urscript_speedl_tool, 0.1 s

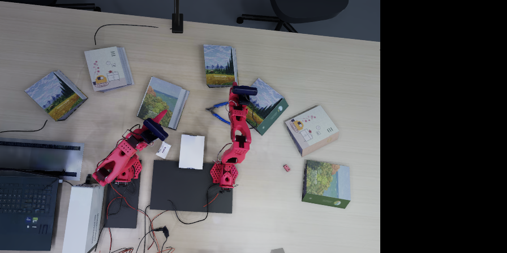R 223 879 321, 10 61 79, 3 79 -62, 20. L -66 831 157, 43 75 50, -42 66 -62, 69. Camera 945, 5 98 17, 100 -5 0

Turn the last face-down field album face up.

speedl(in_tool([-0.004, 0.193, -0.171, -0.07, 0.03, 0.06]), a=5) # right
rq_move(165) # right
speedl(in_tool([0.000, 0.004, 0.000, 0.00, 0.00, 0.00]), a=5) # left
rq_move(102) # left
